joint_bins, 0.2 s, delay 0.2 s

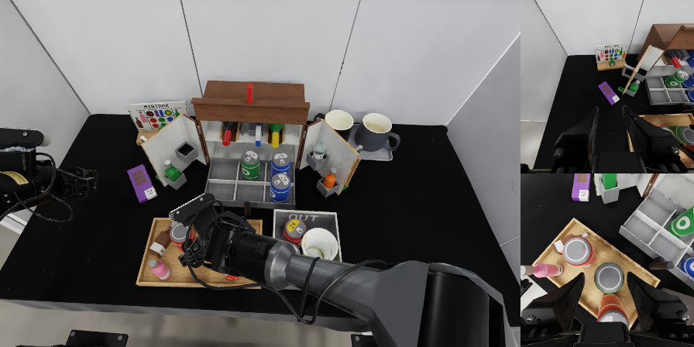R joints 64 105 -72 -22 39 42, 236 64 85, 40 30 -86, 60 -80 0, 70. L joints -3 57 -52 -1 44 0, 297 299 224, 69 -2 -73, -3 -100 1, 39. Camera 21 -49 638, 57 1 -82, 2 -100 0

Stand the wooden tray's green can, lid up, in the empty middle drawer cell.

127 127 129 130 127 124 166 128 128 128 128 128 128 102
